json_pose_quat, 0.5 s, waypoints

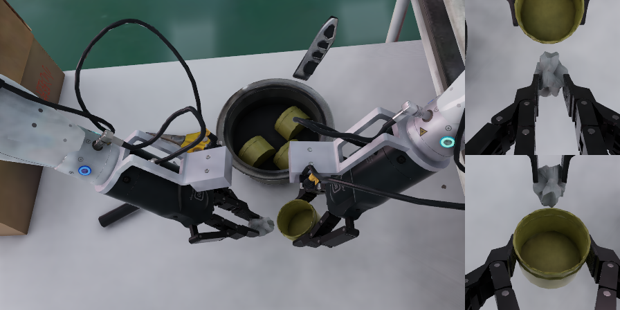R 336 3 93, -15 56 -81, 99 6 -14, 61. L 331 77 94, -6 -65 -76, -99 -6 13, 22. Camera 149 -2 701, 44 17 -88, 8 -99 -15
{"right": {"position": [0.336, 0.003, 0.093], "rotation": [0.263, -0.667, -0.680, -0.156], "gripper": 0.061}, "left": {"position": [0.331, 0.077, 0.094], "rotation": [0.281, 0.698, -0.626, 0.207], "gripper": 0.022}}

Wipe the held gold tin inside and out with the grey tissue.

{"right": {"rotation": [0.263, -0.667, -0.679, -0.155], "gripper": 0.050}, "left": {"position": [0.332, 0.072, 0.096], "rotation": [0.282, 0.699, -0.624, 0.208], "gripper": 0.011}}
